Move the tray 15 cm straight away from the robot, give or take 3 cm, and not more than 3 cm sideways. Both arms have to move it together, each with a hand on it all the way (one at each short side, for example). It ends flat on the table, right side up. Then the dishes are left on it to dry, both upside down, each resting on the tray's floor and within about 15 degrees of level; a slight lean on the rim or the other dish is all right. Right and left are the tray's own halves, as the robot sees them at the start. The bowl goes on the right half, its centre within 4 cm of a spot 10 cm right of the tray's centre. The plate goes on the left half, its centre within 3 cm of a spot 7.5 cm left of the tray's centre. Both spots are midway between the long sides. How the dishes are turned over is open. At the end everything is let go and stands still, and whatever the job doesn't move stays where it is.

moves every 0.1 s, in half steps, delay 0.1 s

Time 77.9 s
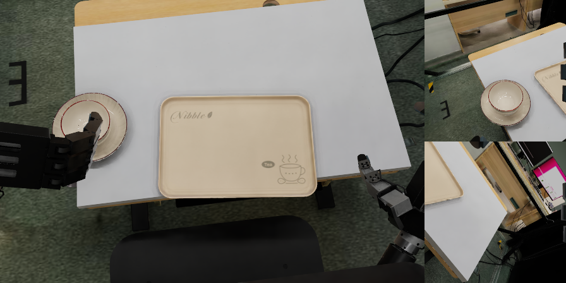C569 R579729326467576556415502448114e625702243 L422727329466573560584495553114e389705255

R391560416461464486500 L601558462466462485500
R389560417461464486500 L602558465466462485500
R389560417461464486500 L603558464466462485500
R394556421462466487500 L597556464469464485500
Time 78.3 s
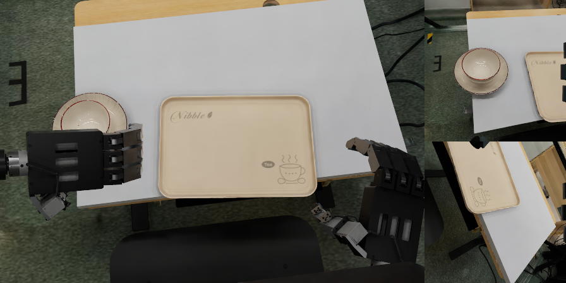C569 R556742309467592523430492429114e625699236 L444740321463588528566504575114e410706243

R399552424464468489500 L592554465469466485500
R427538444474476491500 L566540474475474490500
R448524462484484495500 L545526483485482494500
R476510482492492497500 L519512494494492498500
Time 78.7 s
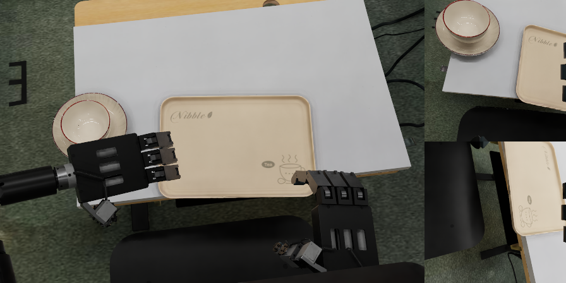C569 R540751297472596499442482420114e622698232 L459748316467594505551514585114e424703235

R490502493 L503504500
L496500502
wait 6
R498510499498498499500 L507512487498498499500
R496520495495496496500 L510522475495496496500
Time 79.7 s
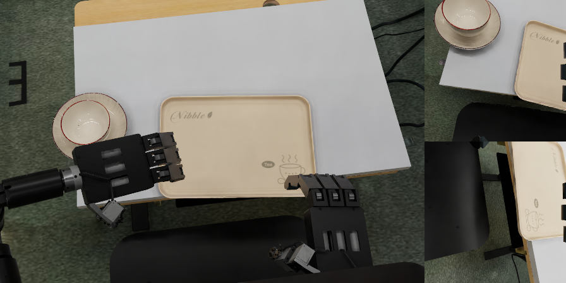C569 R539752296473596497444481420114e621698232 L460750315467594504550514585114e427702232

R493540490490492490500 L522542449487492493500
R491556486485488487500 L531560431483490493500
R489564485483486485500 L537570415479488492500e497482436
R489566485483486483500 L538572414477488491500e489484437
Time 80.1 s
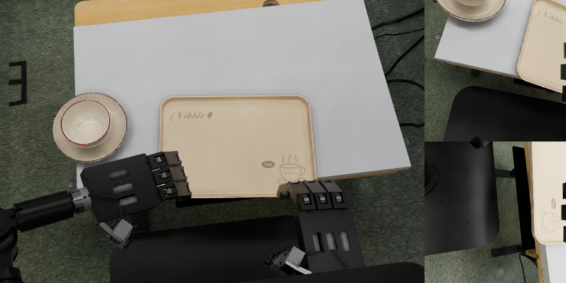C569 R537763293482597485448478417114e620698233 L465761302472596491545522586114e430699224

R489566487483488485500 L532570422480490493500
R488562489487490488500 L530566435483490493500
R493556500491494491500 L520556462489492495500
R494548508495496496500 L512548487494496498500e475510504
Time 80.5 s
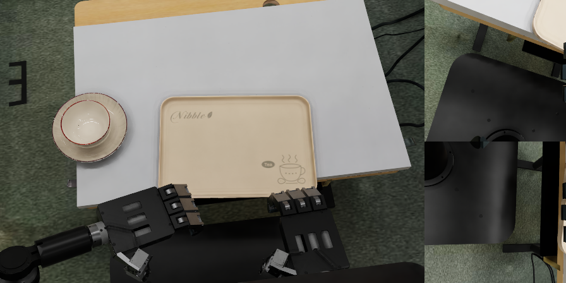C569 R535776291493597475452475416114e618700235 L471775288477595477541530586114e429697217

R497534518 L506536509e465516514
R499526522 L498528520
R497514528 L496514529
R497506532 L497504532
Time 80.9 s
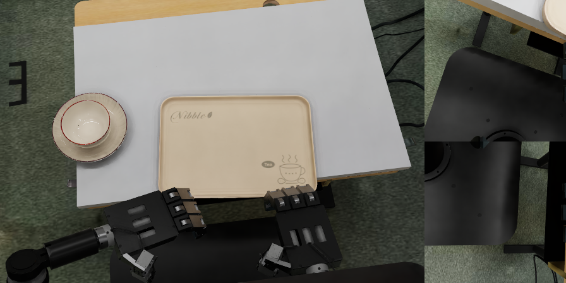C569 R535782295494596474453474416114e615701239 L472781291478595477541531586114e425699221

R495502538 L496502539
R494500543 L494500543
R492500546 L492500549e482514539
R492500549 L491500550e481514543
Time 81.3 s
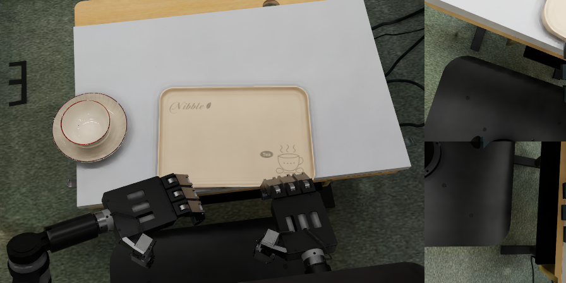C569 R533782303493596474453474416114e614703243 L470781300478595477541531586114e424702228

R491500550 L490500552
R491500550 L490498552
R491500550 L491498550
R491498550 L491500550
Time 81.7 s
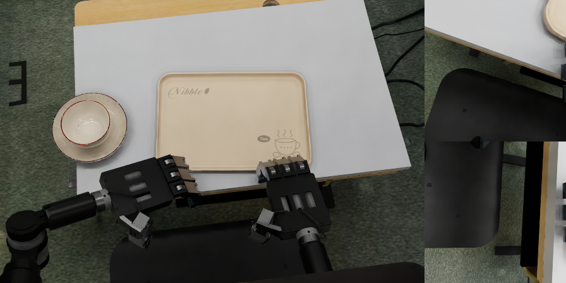C569 R531782314493596474453474416114e612704248 L469781311478595477540531586114e421704237

R491498550 L492500551
R491500550 L491500553
R492500549 L491498550
R492500549 L491498550
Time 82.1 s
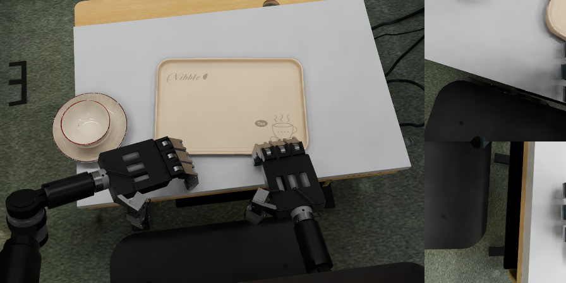C569 R529782324493596474453474416114e610706254 L467781321478595477540531586114e420705247

R492500541 L492500541
R494500535 L494498535
R496500522 L496498522
R498500513 L497500515
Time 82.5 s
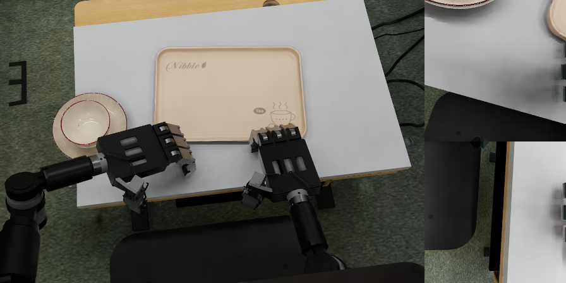C569 R528782331493596474453474416114e608706258 L466781328478595477540531586114e419705253

R499500504 L500500507
hold
hold
hold
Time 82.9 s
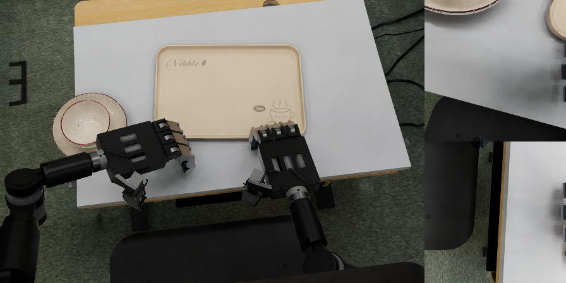C569 R528782332493596474453474416114e608706258 L465781329478595477540531586114e419705254

R501492496 L499490494
R500484490 L499480487
R501468491499500504500 L491452486
R505454496500502507500 L481430489
R511446523498502516500 L463422510501498498500
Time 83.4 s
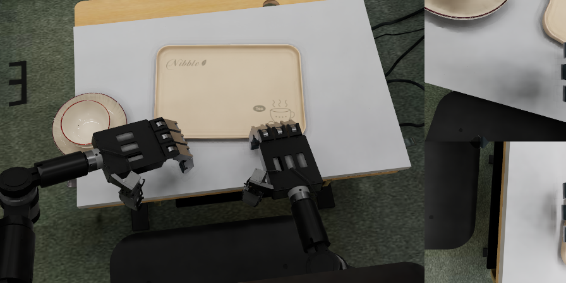C569 R528775331491596474453473416114e612706257 L464771327478595477540530586114e417705251

R516444546498502523500 L446418530502494497500
R522442565497504528500 L428440554505484496500
R522440572498504530500 L418464569506476495500
R522440575498502530500 L411482579507470490500
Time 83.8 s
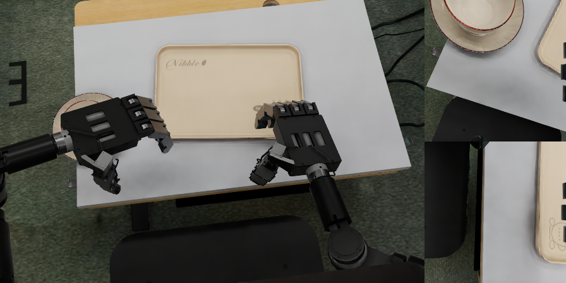C569 R532763342471592472458462418114e620706259 L450759336483596477532528591114e413706252

R524440576498502530500 L406490585508466489500
R522442572498504530500 L410494583507466490500
R521446570497502528500 L415494579509468491500
R515460551499502519500 L438496559506478492500
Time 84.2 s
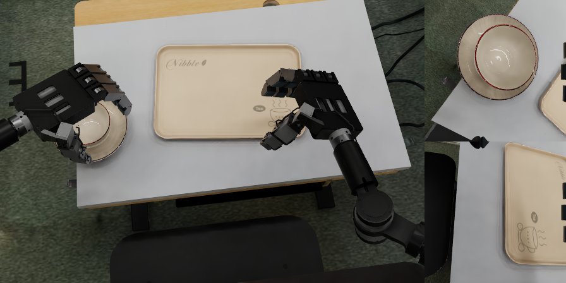C569 R536751357451582471466452419114e628706266 L431758353496598480511521597114e409706258

R511472535501502513500 L457496538504484495500
R506486519500500507500 L480498518501492498500
R502498504 L496500505
hold
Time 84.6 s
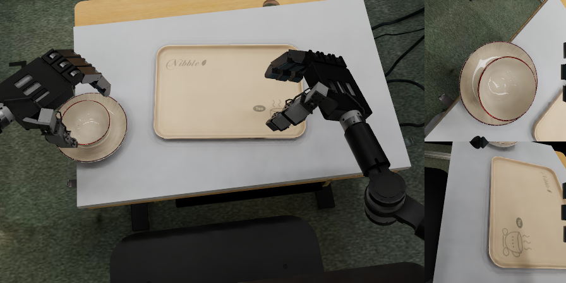C569 R537748362446579471469449420114e631705269 L426757358499598481504519598114e408706261

hold
hold
L499512502
L499526502
L500546503
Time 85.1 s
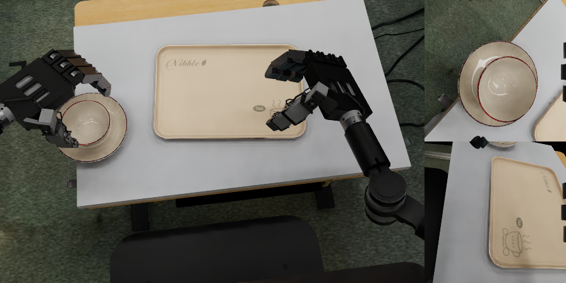C569 R537748362446579471469449420114e631705269 L425760358499598481504519598114e408705263

L500562503
L500562503
L502558501
L502546501500500500495
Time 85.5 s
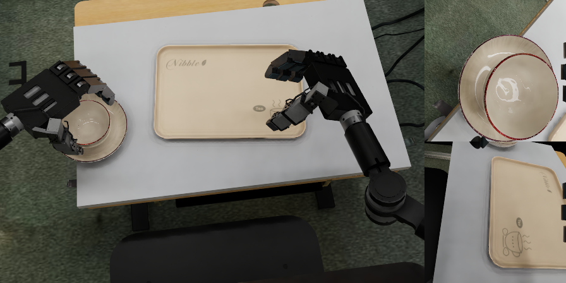C569 R537748362446579471469449420114e631705269 L425773359499598481504519598114e407704267

L500538503500500500495
L502524504500500497485
L502512504500500497484
L504506505500500500486
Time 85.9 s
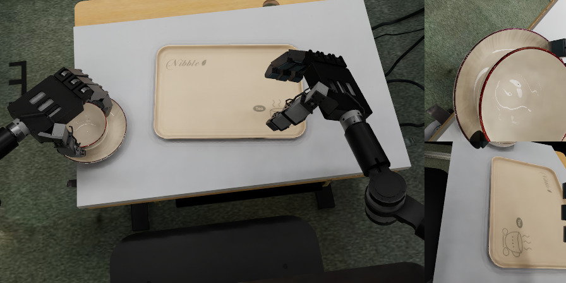C569 R537748362446579471469449420114e631705269 L426779359500598481504519598094e405703271

L505502506500500500482
L505502506500500500495
L504500505500500500494
hold
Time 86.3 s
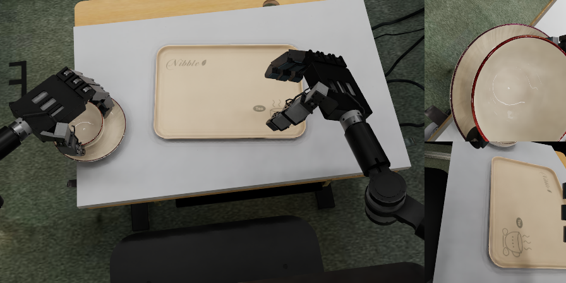C569 R537748362446579471469449420114e631705269 L426780360499598481504519598070e405703273

hold
hold
hold
hold
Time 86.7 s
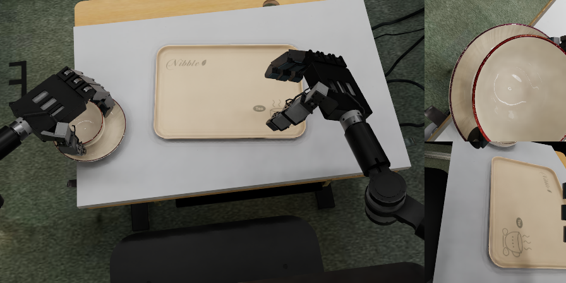C569 R537748362446579471469449420114e631705269 L426780360499598481505519598071e406703272

R495492496499500504500 L500488500
R487484493499498512500 L500478500
R478472486496496522500 L505456496503500500500
R470462480493494530500 L509438494505502496500
R465454477493492534500 L527424483512506487500
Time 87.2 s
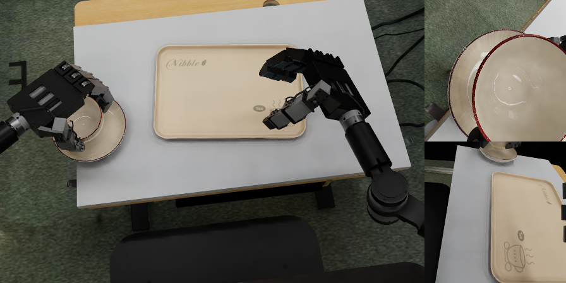C569 R533741360434568468479443421114e633705270 L428770361501598483505517598071e408704268

R463452476494492535500 L543416475519508477500
R463452476494492535500 L559410466525510466500
R463452476494492535500 L570406462530512462500
R463452476494492535500 L574404460531512461500
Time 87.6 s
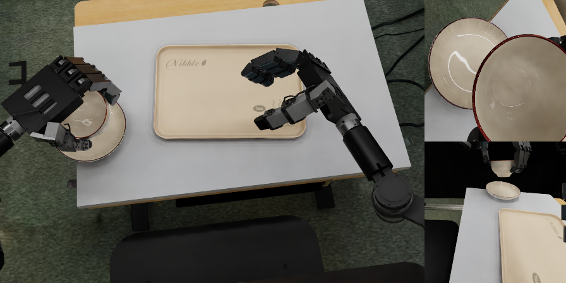C569 R525731354420545461501435424114e636704273 L439751354522598499514498599071e412705262

R462454475494492535500 L574404460531512461500
R462454475494492535500 L571404460531512461500
R460452476494494535500 L571404460529512460500
R460452476494494535500 L573404461532512459500
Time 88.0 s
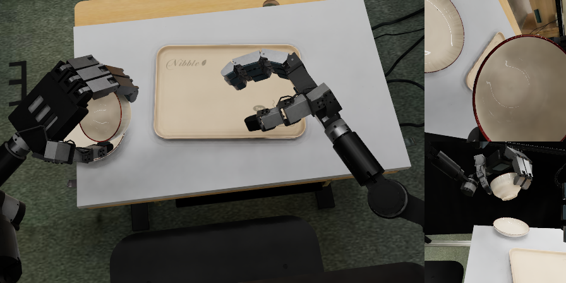C569 R517720349413519454523435428114e636704278 L454732346549585517518471594071e419704260

R462452477494492535500 L574402462532512459500
R460452476496492536500 L573400461531512461500
R460452476496492536500 L573402461531512461500
R459454475495492534500 L569408463530512462500
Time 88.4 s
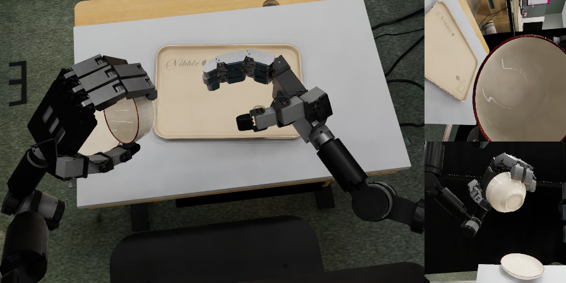C569 R509710344414492449545441433114e631705283 L470711338573562529513446583071e427701264

R460454476494494533500 L565410465530512462500
R471466482497496525500 L548432475522508474500
R481478489498496516500 L532454483513506482500
R491490496500498507500e485504484 L516480492506502492500
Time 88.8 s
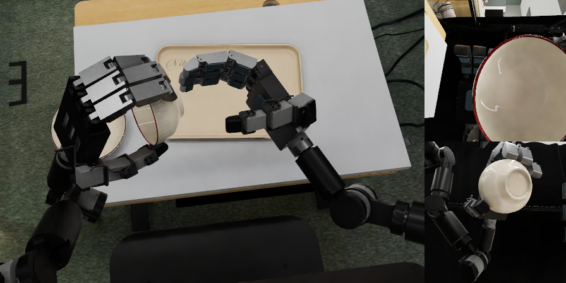C569 R503703341419475447558448437114e624706285 L480697333585541532506432573071e432698269

R497496498e492504480 L505494496
hold
hold
hold
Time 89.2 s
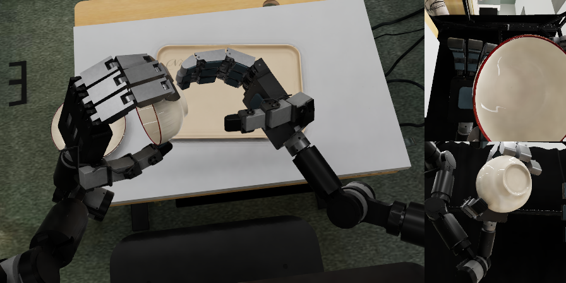C569 R502702341419474447558450436114e623706284 L481696332586540532506431572071e434697269

hold
R490494497504498495500 L504502501500498503500
R479490492506496492500 L506504502502494504500
R465480484509494491500 L512510501501488508500
R449474478511492488500 L519514501501484513500
R447474474507496493500 L517512500502486511500
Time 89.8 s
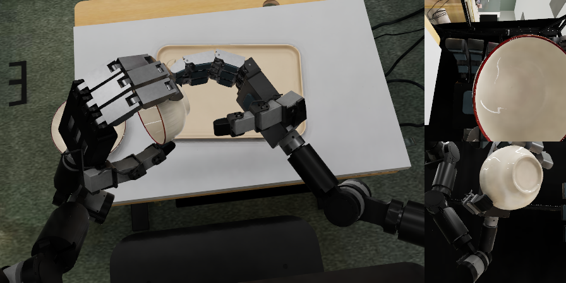C569 R495699337420485442556449435114e620706283 L483698333580544540504430571071e435697266

R453476473 L510508500501490508500
R462482477500498500491 L506504499e496506482
R472488484500498500491 Le490506490
R482494494500500500486
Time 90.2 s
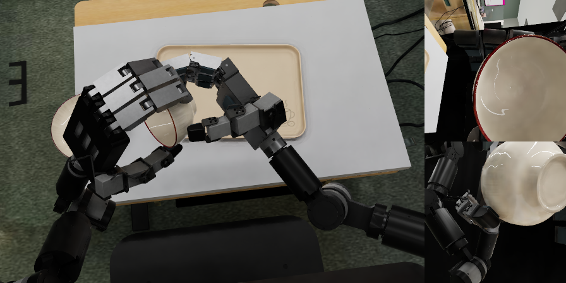C569 R487695333420486441557449435107e614707281 L485699332577547543503430571071e436698261

R486494502500500500483e486500492
R489496509500500500488 L496500505
R489498512500500500485
R490498510500500500494
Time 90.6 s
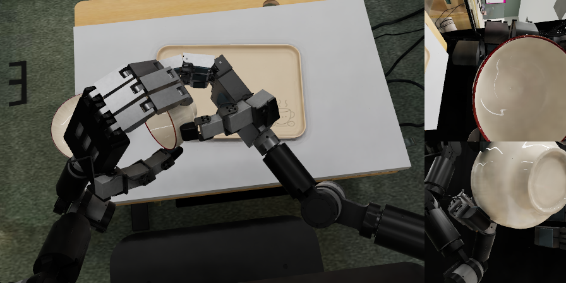C569 R484694335420486441557449435074e611707281 L485699332577547543504430571070e436698261

R493498507500500500495
R496500502
Le491504496
Le491504496
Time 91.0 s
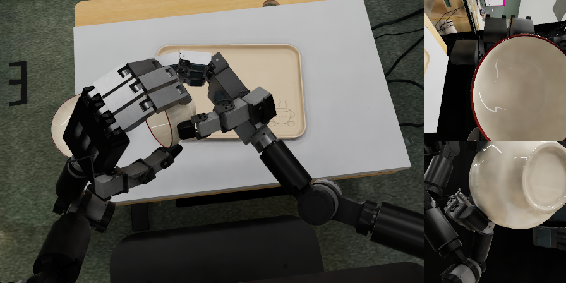C569 R484694336420486442556449435069e610707282 L485699332577547543504430571070e436698261

hold
hold
hold
hold
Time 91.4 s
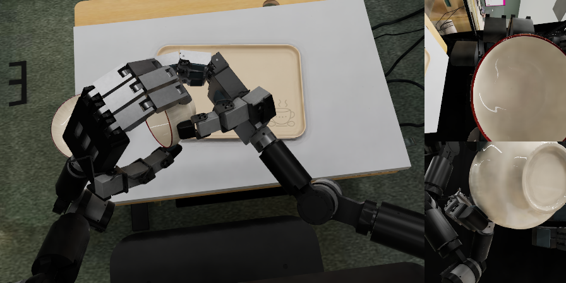C569 R484694336420486442556449435069e610707282 L485699332577547543504430571070e435699260

hold
hold
hold
L499502502500500500509
L499506502500500500509
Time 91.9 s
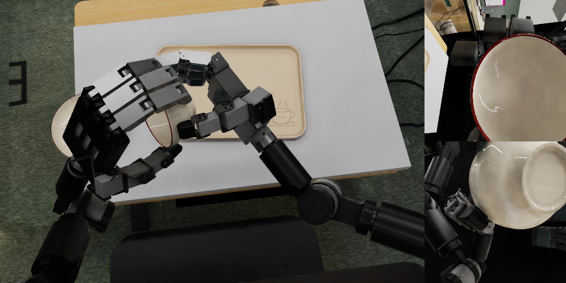C569 R484694336420485442557449435069e610707282 L485699332577547543504430571077e434699261

L493510503500500500522
L490514503500500500522
R502498501 L478508496500500500521
R503500502 L468502489500502500513
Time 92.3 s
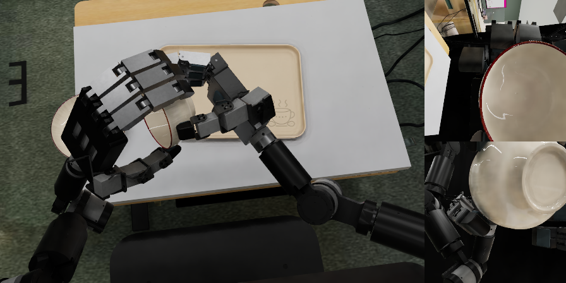C569 R483695335420486441556449435069e611707282 L482701333576548544503430571108e432700260

R512510511504500495500 L449498478496500502506
R523520519504500491500 L435496470494498505500
R542548538513502475500 L430524481480492518500
R556570556521502461500 L432550495467490528500
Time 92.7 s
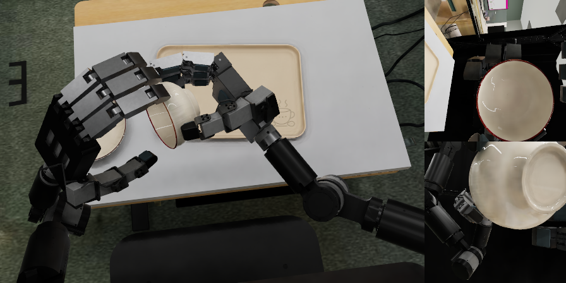C569 R487700338420497440552447433069e615706284 L470702329573554542505434575113e430702252

R567588568528502448500 L433576508456486540495e468514418
R568598574532502439500 L435592517450484545495e465510425
R569602575533502437500 L436600520446484547500
R568600574532502439500 L436600520446484547500
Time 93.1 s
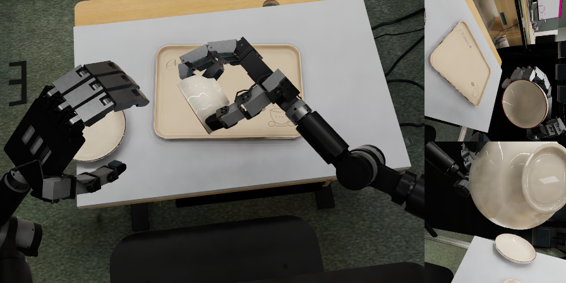C569 R501720353428543446528447420069e625705289 L456719332548585523512468594108e424704238

R568600574532504439500 L435600522448484548494
R568600574532504439500 L435600522448484548493
R566600573532502439500 L435600522448484548500
R566600573532502439500 L435598522449484550500
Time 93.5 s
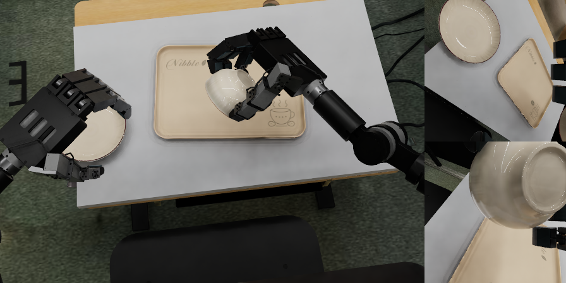C569 R515742368457582463505461408069e627703292 L443740336515598489505510599100e420705235

R564598571532502439500 L435594522450486548495
R562598572532502439500 L439588523453486545494
R557594568531502443500 L451564519467490535500
R556590566530502445500 L468542514478494524500
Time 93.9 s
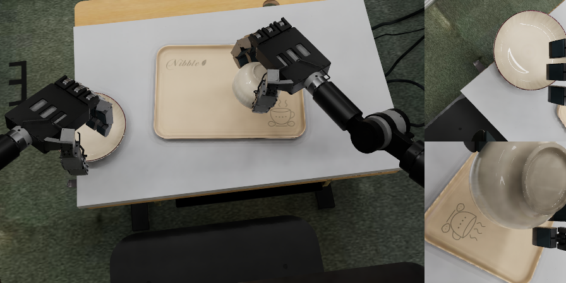C569 R530763384499599486490486401069e621703295 L431757340487590458488540591093e417706242

R539564548522502459500 L486520505490498510500
R522540531514502473500 L496506502
R509518514507500487500
R500502503
